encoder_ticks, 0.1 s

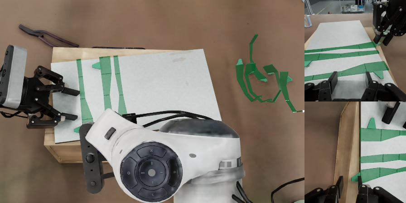R joints 31 -3 45 -132 -24 135 -6, 182 -19 229, 35 6 -94, 92 15 35, 32. L joints -54 -13 9 -157 -106 142 139, 271 112 229, -1 -86 -50, -100 1 0, 57. Camera 0 1 917, 38 -10 -92, -2 -100 10
2400,2012,2565,542,1773,3587,1982,32,1436,1896,2145,263,841,3662,3633,57

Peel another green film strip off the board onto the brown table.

2397,2016,2569,546,1747,3586,2009,31,1435,1902,2143,257,852,3670,3630,56
